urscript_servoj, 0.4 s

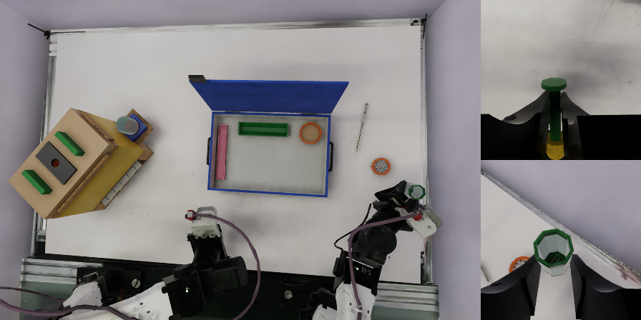R joints -18 69 21 33 27 11, 302 -488 119, 66 -71 -23, -74 -66 -7, 34. L joints -73 106 79 -55 -30 -78, 162 -26 75, 51 5 -86, 13 -99 2, 12. Camera 327 -194 896, 5 13 -99, 4 -99 -13
servoj([-0.3173, 1.1978, 0.3597, 0.5817, 0.4691, 0.1959]) # right
rq_move(171) # right
servoj([-1.2822, 1.8582, 1.3798, -0.9568, -0.5223, -1.3692]) # left
rq_move(224) # left

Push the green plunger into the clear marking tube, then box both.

servoj([-0.2716, 0.7746, 0.3307, -0.0203, 0.3222, 0.3179]) # right
rq_move(255) # right
servoj([-1.2201, 1.7751, 1.3383, -0.8786, -0.4578, -1.2046]) # left
rq_move(255) # left
